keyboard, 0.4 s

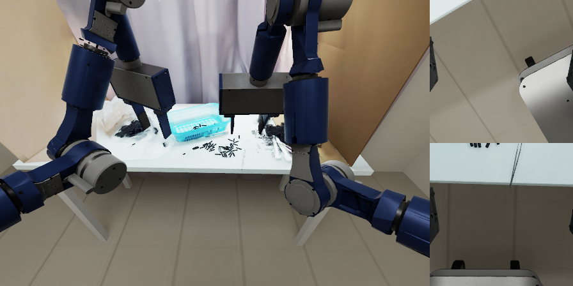R 85 297 423, 0 93 37, 100 0 0, 71. L -163 295 418, 5 99 9, 86 0 -50, 70. Base. Head 0 40. Camera 521, 0 64 77, 100 0 0

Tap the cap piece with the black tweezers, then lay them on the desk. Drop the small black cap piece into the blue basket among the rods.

R> x1 L> x1 B 20 -3 0.0
